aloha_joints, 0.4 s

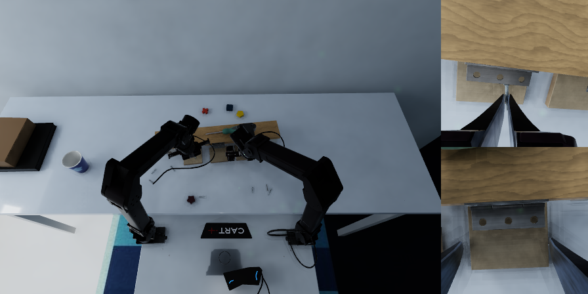R joints 38 100 70 -38 14 31, 329 -84 25, 41 4 -91, 11 -99 1, 86. L joints -29 97 73 -54 5 -44, 307 130 48, 14 -16 -98, 28 -94 20, 4. Camera -145 6 933, 49 1 -87, 1 -100 -1
[-0.502, 1.699, 1.280, -0.938, 0.095, -0.773, 0.05, 0.663, 1.754, 1.222, -0.668, 0.237, 0.538, 0.98]

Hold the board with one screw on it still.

[-0.502, 1.699, 1.280, -0.938, 0.095, -0.773, 0.02, 0.776, 1.703, 1.240, -0.617, 0.275, 0.465, 0.52]
